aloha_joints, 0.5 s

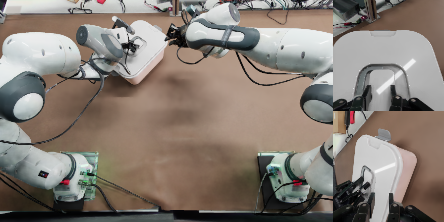R joints 39 27 5 -99 49 160 21, 571 40 254, 24 65 -72, -25 -68 -69, 24. L joints -20 18 -10 -122 -67 176 76, 610 222 177, 47 -40 -79, -65 -76 0, 32. Camera -46 37 1051, 32 2 -95, 0 -100 -2
[-0.356, 0.318, -0.173, -2.130, -1.170, 3.073, 1.318, 0.38, 0.680, 0.463, 0.089, -1.731, 0.852, 2.790, 0.370, 0.28]

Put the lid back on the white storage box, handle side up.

[-0.375, 0.346, -0.147, -2.108, -1.122, 3.066, 1.272, 0.24, 0.680, 0.463, 0.089, -1.731, 0.852, 2.790, 0.370, 0.28]
